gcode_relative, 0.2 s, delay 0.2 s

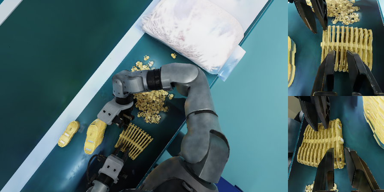R 185 -54 43, -42 64 -64, 89 15 -43, 15. L 135 -3 42, 12 -85 -51, -99 -15 1, 17. Camera 136 -108 759, 8 -10 -99, -78 -63 0

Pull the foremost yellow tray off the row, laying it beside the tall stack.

T1 G91 G1 X-0.3 Y0.1 Z-0.5 A0.0 B0.0 C0.0 S14.7
T2 G91 G1 X0.0 Y0.0 Z0.0 A0.0 B0.0 C0.0 S17.2
